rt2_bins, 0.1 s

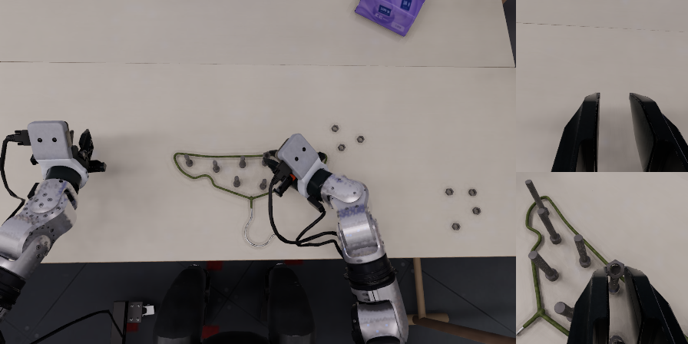R 356 -1 58, 43 72 -54, 85 -52 -1, 12. L 336 331 85, 84 21 -51, 24 -97 0, 22. Camera 151 24 719, 26 -1 -97, 15 -99 5

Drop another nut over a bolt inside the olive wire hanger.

0 129 128 128 120 132 128 255 128 128 128 127 128 128 186
